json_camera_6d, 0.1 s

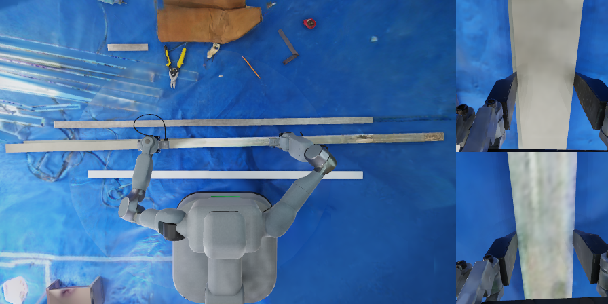R 310 -65 2373, -1 -4 100, -2 -100 -4, 50. L -407 -46 2371, 0 -4 100, 2 100 4, 50. Camera 2408, 1 5 -100
{"right": {"position": [0.310, -0.065, 2.373], "rotation": [-1.000, 0.020, -0.004, -0.020, -0.999, -0.045], "gripper": 0.050}, "left": {"position": [-0.407, -0.046, 2.371], "rotation": [1.000, -0.016, 0.001, 0.016, 0.999, 0.037], "gripper": 0.050}}

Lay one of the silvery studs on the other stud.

{"right": {"position": [0.310, -0.068, 2.379], "rotation": [-1.000, 0.022, -0.005, -0.022, -0.998, -0.051], "gripper": 0.010}, "left": {"position": [-0.408, -0.051, 2.375], "rotation": [1.000, -0.015, 0.002, 0.015, 0.999, 0.047], "gripper": 0.009}}
